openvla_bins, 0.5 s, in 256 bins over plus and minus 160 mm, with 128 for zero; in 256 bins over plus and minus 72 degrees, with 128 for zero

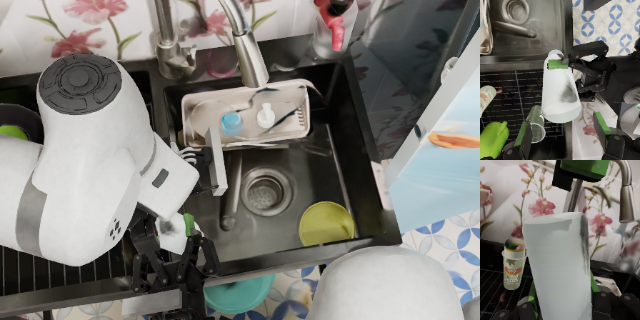R -110 101 905, -17 -92 36, 93 -27 -26, 60. L -131 71 796, 0 40 92, 24 89 -39, 80. Camera 1226, 0 -37 -93

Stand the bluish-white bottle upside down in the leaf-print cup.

128 128 128 128 128 128 60 127 140 157 129 127 128 231
